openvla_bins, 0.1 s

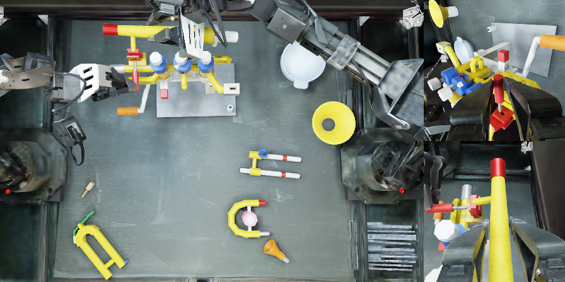R -117 -217 606, -84 7 53, -5 -100 5, 23. L -165 -108 621, 69 2 72, -72 5 69, 12. Camera 857, 2 -8 -100

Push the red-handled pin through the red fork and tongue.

128 128 128 128 128 128 0 128 127 128 128 128 128 0
